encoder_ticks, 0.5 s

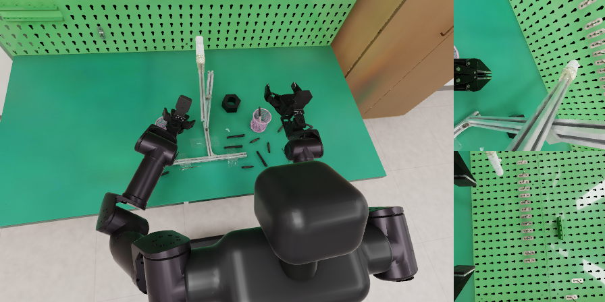R joints -12 -3 1 -86 -9 5 2, 662 -228 325, 100 8 4, 8 -99 -9, 112. L joints -27 31 -37 -87 29 35 6, 636 169 204, 84 -23 -49, -38 -89 -23, 2. Camera 7 184 1154, 40 -17 -90, -15 -98 11
1911,2016,2061,1074,1946,2110,2065,112,1736,2398,1626,1055,2376,2442,2118,2

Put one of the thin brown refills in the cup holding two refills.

1911,2016,2061,1074,1946,2110,2065,112,1708,2288,1719,1363,2382,2118,2064,0
